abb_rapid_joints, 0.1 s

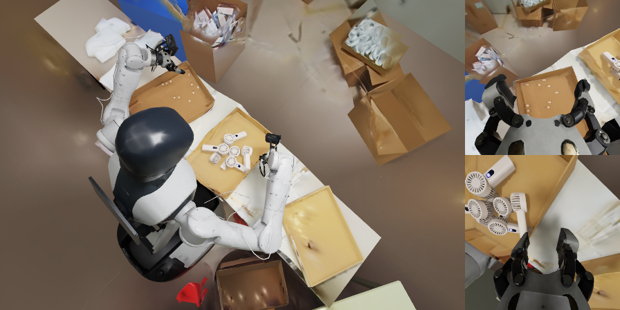R joints -28 -41 41 -98 -12 2 87, 448 -198 144, 13 35 -93, 62 -76 -20, 58. L joints 77 -50 -123 -107 23 -30 -79, 459 440 279, 77 -32 -56, -39 -92 -1, 120. Camera 72 -350 1423, 20 21 -96, 73 -68 0
T_ROB_R: MoveAbsJ [-27.8,-40.6,41.3,-97.6,-11.8,1.6,87.4], vmax, fine, tool0;
T_ROB_R: g_MoveTo 57.8;
T_ROB_L: MoveAbsJ [76.7,-50.2,-123.5,-106.7,23.2,-30.2,-79.4], vmax, fine, tool0;
T_ROB_L: g_MoveTo 120.2;

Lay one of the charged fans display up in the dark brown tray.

T_ROB_R: MoveAbsJ [-21.0,-45.8,32.0,-92.0,-9.0,2.7,87.7], vmax, fine, tool0;
T_ROB_R: g_MoveTo 57.1;
